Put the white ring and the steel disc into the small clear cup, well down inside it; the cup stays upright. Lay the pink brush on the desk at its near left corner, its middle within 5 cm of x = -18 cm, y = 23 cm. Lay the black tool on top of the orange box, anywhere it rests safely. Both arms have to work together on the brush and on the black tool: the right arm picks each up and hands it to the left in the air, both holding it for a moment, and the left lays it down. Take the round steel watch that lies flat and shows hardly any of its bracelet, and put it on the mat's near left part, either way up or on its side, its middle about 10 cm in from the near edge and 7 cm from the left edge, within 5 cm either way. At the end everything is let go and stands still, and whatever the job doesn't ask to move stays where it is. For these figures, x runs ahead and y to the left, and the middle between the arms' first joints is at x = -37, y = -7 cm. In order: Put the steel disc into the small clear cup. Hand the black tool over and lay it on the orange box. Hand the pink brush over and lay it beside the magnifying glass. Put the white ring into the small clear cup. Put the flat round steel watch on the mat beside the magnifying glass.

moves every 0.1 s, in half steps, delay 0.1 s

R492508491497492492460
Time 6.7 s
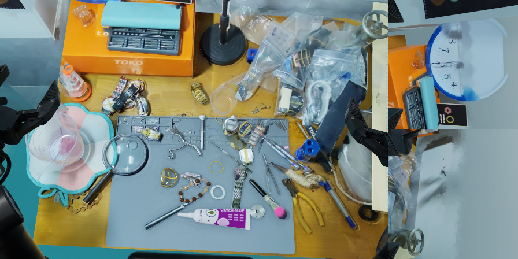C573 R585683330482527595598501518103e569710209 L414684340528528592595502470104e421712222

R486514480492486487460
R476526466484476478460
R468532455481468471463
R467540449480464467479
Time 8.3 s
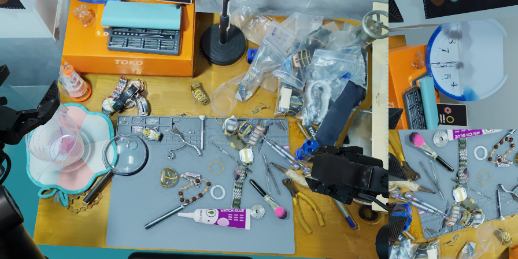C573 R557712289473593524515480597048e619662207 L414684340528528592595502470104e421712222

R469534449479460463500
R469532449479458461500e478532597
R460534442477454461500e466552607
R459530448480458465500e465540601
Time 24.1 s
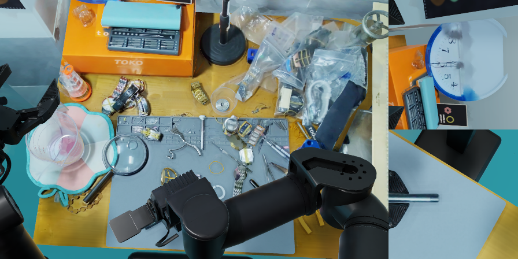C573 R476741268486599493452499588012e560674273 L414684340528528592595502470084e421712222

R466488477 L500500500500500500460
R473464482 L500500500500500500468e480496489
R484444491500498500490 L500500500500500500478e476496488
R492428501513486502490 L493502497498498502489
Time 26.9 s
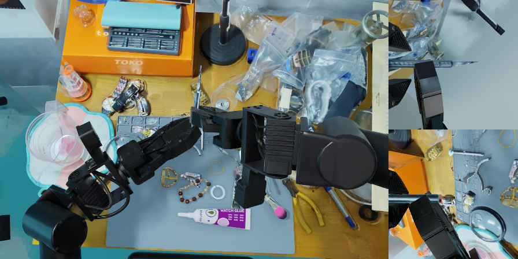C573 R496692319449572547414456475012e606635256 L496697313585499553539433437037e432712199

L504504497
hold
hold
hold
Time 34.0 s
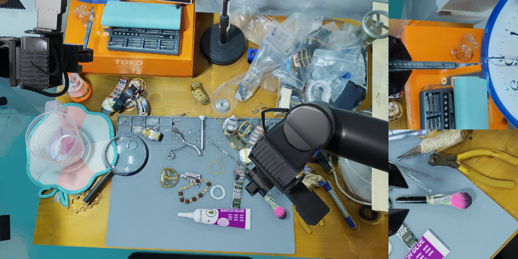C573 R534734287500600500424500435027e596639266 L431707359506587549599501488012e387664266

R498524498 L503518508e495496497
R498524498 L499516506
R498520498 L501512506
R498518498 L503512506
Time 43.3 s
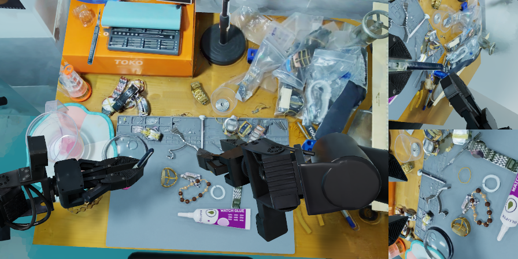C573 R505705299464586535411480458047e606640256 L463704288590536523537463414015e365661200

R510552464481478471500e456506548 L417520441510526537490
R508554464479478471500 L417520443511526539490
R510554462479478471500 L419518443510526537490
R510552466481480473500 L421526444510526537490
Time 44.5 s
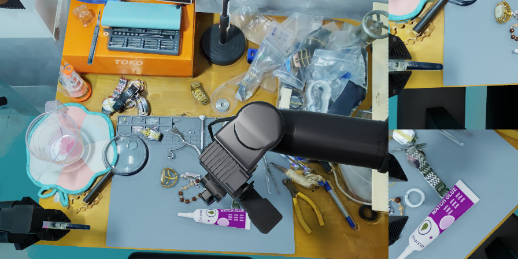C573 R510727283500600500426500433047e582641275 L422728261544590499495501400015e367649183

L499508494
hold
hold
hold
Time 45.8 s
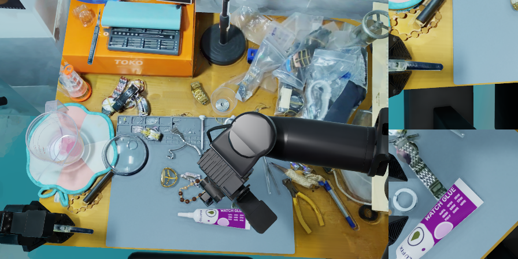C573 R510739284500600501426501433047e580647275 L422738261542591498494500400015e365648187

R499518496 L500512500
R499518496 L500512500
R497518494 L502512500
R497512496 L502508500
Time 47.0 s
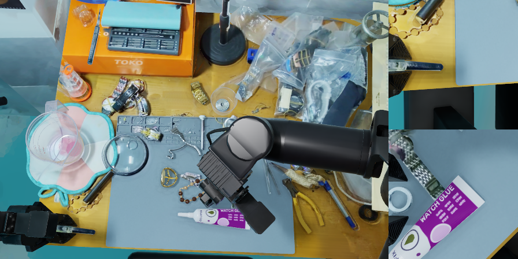C573 R510743283500600501426501433047e580650275 L422741260543590497494500400015e365649188

R500502498498502500460 L500500500502500498516
R502504500500500500462 L498500498500498500513
R502500500500500498466 L498500498500498500506
R502498500500500498466
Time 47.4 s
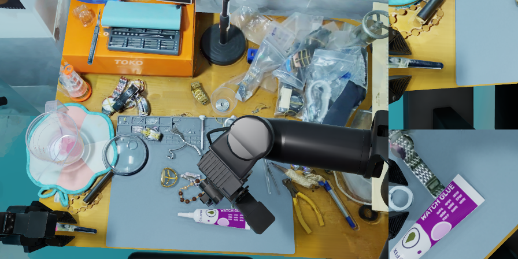C573 R510742283500600500425500433035e580650275 L422741260543590498495500400028e365649188

R502500500500500500466
hold
hold
hold
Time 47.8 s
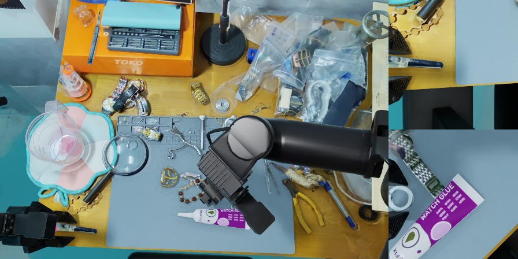C573 R510742283500600500425500433035e580650275 L422741260543590498495500400030e365649187

hold
R502490502 L501474504
R502480502 L501448508
R501462504502504500490 L491410518
R499452504502508500490 L480386524
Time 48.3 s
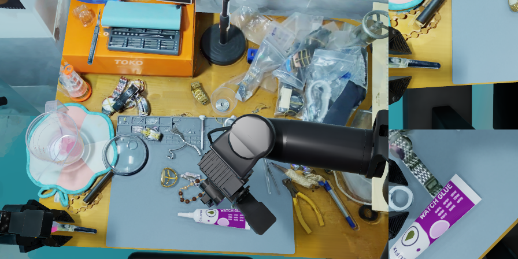C573 R510739282500600499425499434035e581648275 L421731261544590496494499400030e366648185

R497440509502522500490 L446396538
R498432511502532500490 L420414542
R500442526504534499490 L421440538
R502456538504534501490 L442458528e498510511
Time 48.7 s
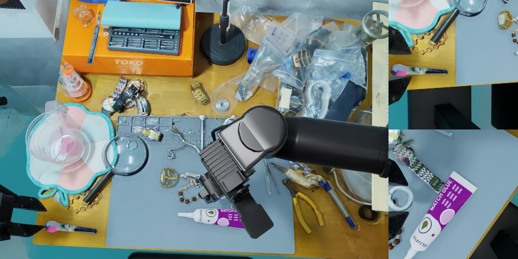C573 R510728284501600499413500451035e584643274 L408713267543590498495500400030e367649183

R503472554502540502490 L472480513
R505482566502544500490 L493492507
R506492580502548500490e500512500
R507496588502548500490e494518501
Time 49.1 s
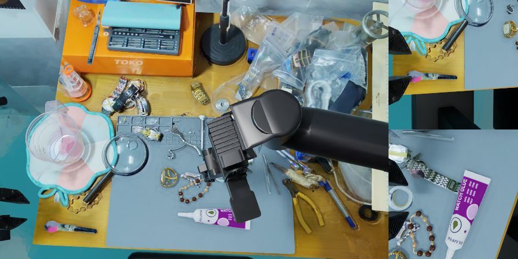C573 R511725294500600500403500475035e586641273 L404711269543590499495501400030e367650184

R507502586500550500490
R505500586500548500490 Le497486505
R503500587500548500490 Le497484505
R505500588500548500490
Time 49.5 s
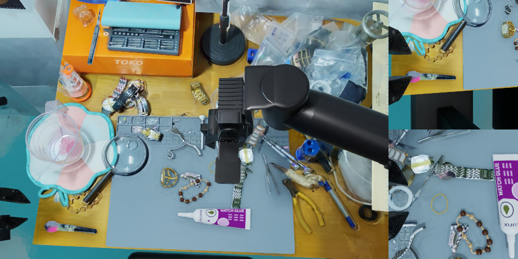C573 R513725314501600500401501515035e583644274 L405711269543590498495501400030e366649184

R505500586500548500490
R505500586500548502490
R503500579500544502490e466518512
R503500575500542500490e462518513
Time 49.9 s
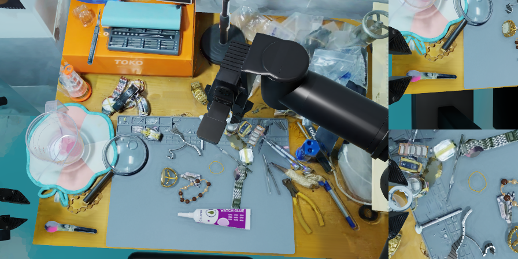C573 R515726332500600500412500548035e577646277 L405711269543590498495500400030e366648184

R497500555500532500490
R497498539500522500490
R497498521500510502490 Le496488503
R497498507 Le496488503
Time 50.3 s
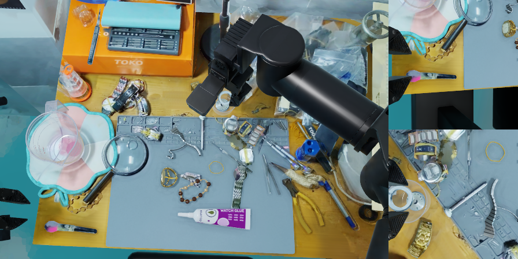C573 R515726340501600500421501562035e572648278 L405711269544590499495501400030e366648184

R496498501
R498496500
R498496500
R496496501
R496496501
hold
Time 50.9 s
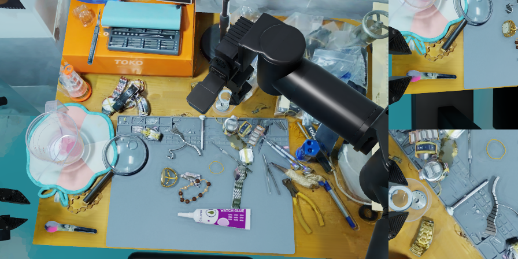C573 R515726340500600500421500562035e572648278 L405711269543590498495500400030e366647184

hold
hold
R498510500
R498520500
R500524500
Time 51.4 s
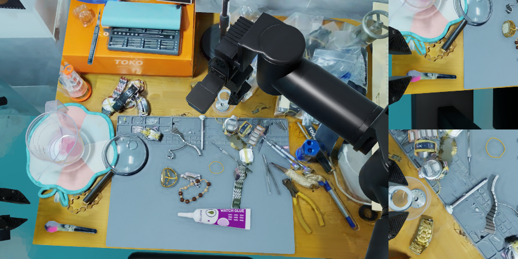C573 R514727341499600501421499562035e571648278 L405711269543590498495501400030e366647184

R502522500
R502520500
R502520500
R502520500
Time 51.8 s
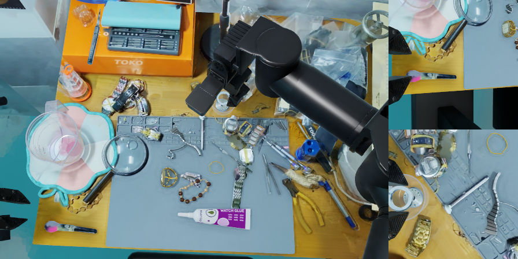C573 R514731341499600500421499562035e570650279 L405711269543590498495501400030e366647184

R502518500
R502512498
R502506498
hold
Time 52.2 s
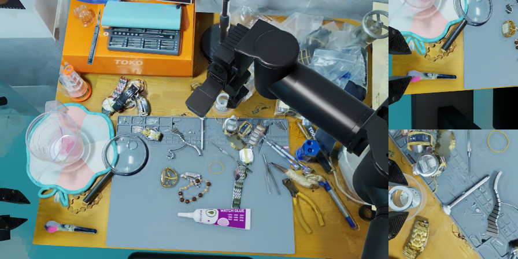C573 R514733341499600500421499562035e570651279 L405711269543590498495501400030e366647184

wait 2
R502502500500500498514
R502500500500500498507
R502500500500502500505
hold
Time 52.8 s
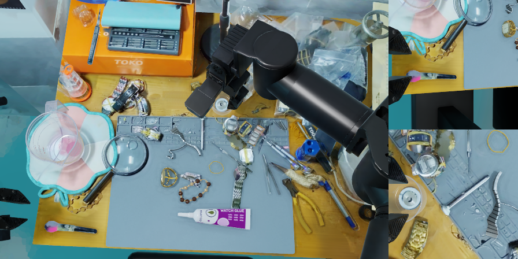C573 R514733340500600500422500562041e570651279 L405711269543590498495501400030e366647184

hold
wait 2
R500490500
R500480500
R500460498
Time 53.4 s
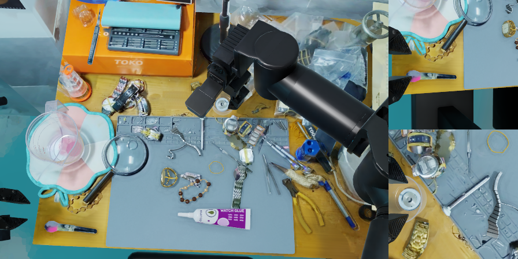C573 R514732340500600500422500562041e571650278 L405711269543590498495501400030e366647184

R502442498
R503454495500486500500
R503476493500472500500
R505490491500456500500
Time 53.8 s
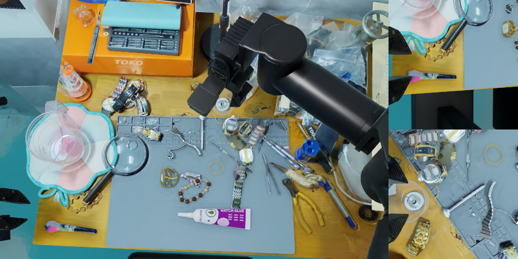C573 R515725338500600499416500554041e572647279 L405711269543590498495501400030e366647184

R507492493502446500500
R509496492502442500500
R509498490502438500500
R508500488500438500500
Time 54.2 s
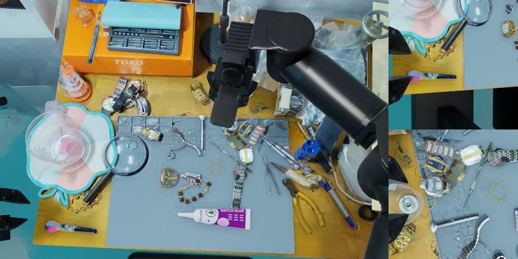C573 R516724336500600500402500519041e569646279 L405711269543590498495501400030e366647184

R508500486500438500500
R510502486502440500500
R508502486500440500500
R504500485500438500500e455498508
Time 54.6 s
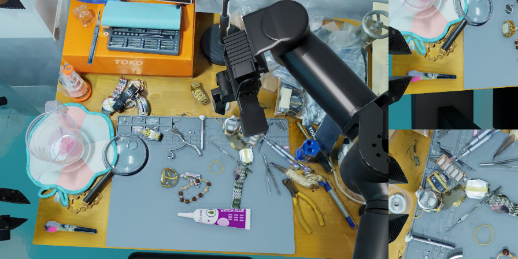C573 R519726332501600500406501467041e562644281 L405711269543590498495501400030e366647184

R499498484500438502500
R494500479497438505500
R503496479500432500500
R511494482502428498500e535450494
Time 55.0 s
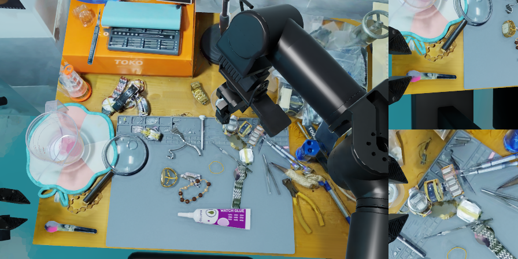C573 R519728329499600500425499434041e559639282 L405711269543590498495501400030e366647184

R512496478500428498500e541444491
R511496482502442498500e533444490
R513498483502456498500e523450492
R513496494502480498500
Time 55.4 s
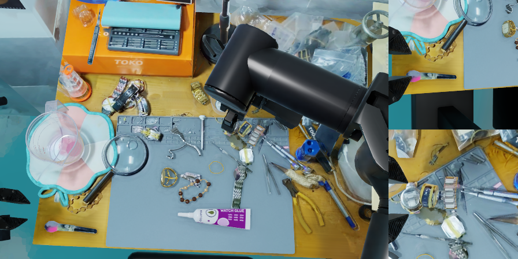C573 R520728325499600500456499410041e564632281 L405711269543590498495501400030e366647184

R508496501
R500496502
hold
hold
R502522500500500498526
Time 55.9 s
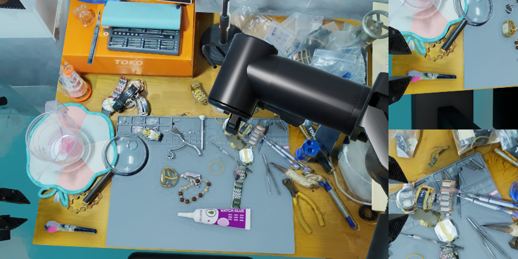C573 R521728325500600500457500410041e565630281 L405711269543590498495501400030e366647184

R502542500500500498526
R502550498498500500520
R502534498498500500508
R501526496e492500501
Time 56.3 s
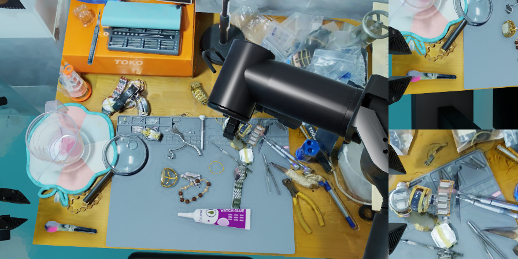C573 R522735325500600500457500410066e564633281 L405711269543590498495501400030e366647184

R498526498e492498501
R505522503
R503516504
R500518500
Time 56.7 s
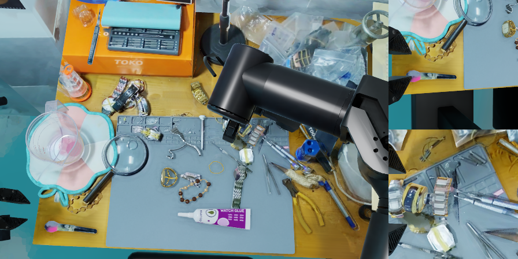C573 R522739325500600500457500410067e563634281 L405711269543590498495501400030e366647184

R500518500
R500518498
R500518500
R498512500
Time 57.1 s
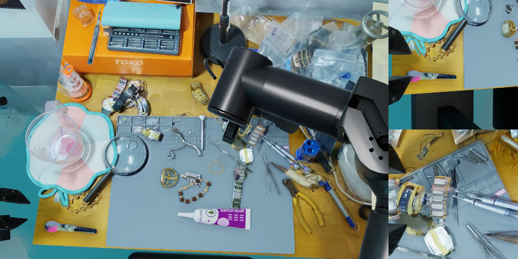C573 R522742325500600500457500410067e563635281 L405711269543590498495501400030e366647184

R500506498
hold
hold
hold
R500502498500500500460
